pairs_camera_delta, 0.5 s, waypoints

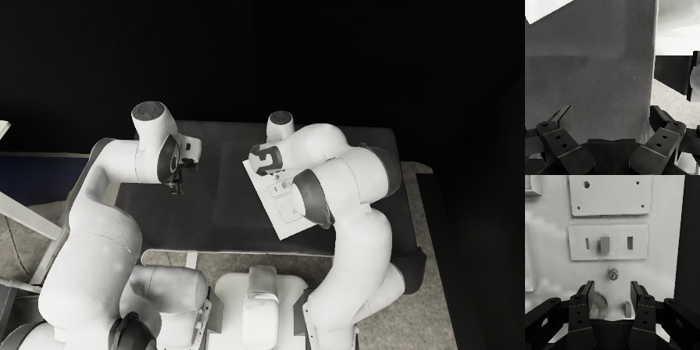R 61 -21 1264, 1 49 87, -93 34 -18, 42. L -251 13 972, 0 47 88, -3 88 -47, 85. Camera 1177, 1 -48 -88

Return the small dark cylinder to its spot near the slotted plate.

R: position x=+1 y=+22 z=+29 rotation rx=+0.1 ry=-1.6 rz=-0.8 grip=+1
